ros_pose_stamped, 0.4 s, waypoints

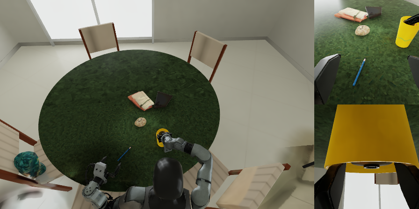R 384 36 128, 67 23 -70, -32 95 0, 56. L 152 292 220, 92 -30 -27, -31 -95 2, 82. Camera -93 56 1030, 63 3 -78, 8 -100 2
right_pose: {position: {x: 0.3841, y: 0.0357, z: 0.1277}, orientation: {x: -0.150, y: 0.910, z: 0.065, w: 0.382}}
right_gripper: {position: 0.0556}
left_pose: {position: {x: 0.1521, y: 0.2924, z: 0.2199}, orientation: {x: 0.787, y: -0.118, z: 0.598, w: 0.100}}
left_gripper: {position: 0.0817}

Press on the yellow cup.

right_pose: {position: {x: 0.3835, y: 0.0351, z: 0.1602}, orientation: {x: -0.151, y: 0.910, z: 0.064, w: 0.379}}
right_gripper: {position: 0.0553}
left_pose: {position: {x: 0.1521, y: 0.2924, z: 0.2200}, orientation: {x: 0.787, y: -0.118, z: 0.598, w: 0.100}}
left_gripper: {position: 0.0818}
